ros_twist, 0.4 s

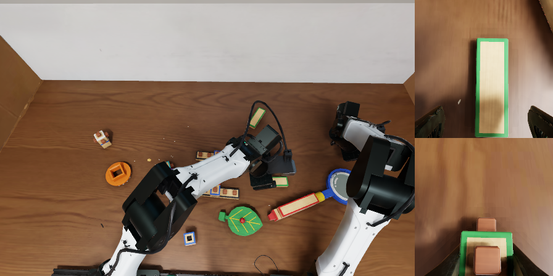R 419 -510 18, -2 -70 -71, -100 3 0, 31. L 311 -172 51, 3 -50 -86, -100 -5 0, 63. Camera 54 4 754, 49 3 -87, 3 -100 -2

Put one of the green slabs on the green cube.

right_twist: {linear: {x: 0.001, y: 0.002, z: 0.000}, angular: {x: 0.00, y: 0.00, z: 0.00}}
right_gripper: {position: 0.000}
left_twist: {linear: {x: -0.004, y: -0.019, z: -0.036}, angular: {x: 0.02, y: 0.02, z: -0.02}}
left_gripper: {position: 0.059}
